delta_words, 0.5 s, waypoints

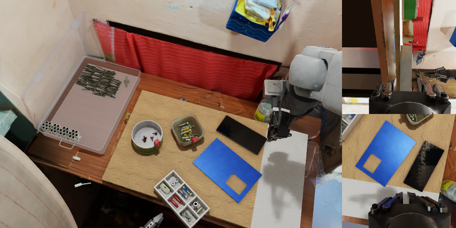R 281 733 349, 0 100 0, 12 0 99, 13. L -32 848 151, 71 0 71, -1 -100 0, 49. Camera 896, 0 86 51, 100 0 0

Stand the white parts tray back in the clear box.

R tipaway 0 close 1 L right 1 up 37 near 1 tipaway 0 close 23
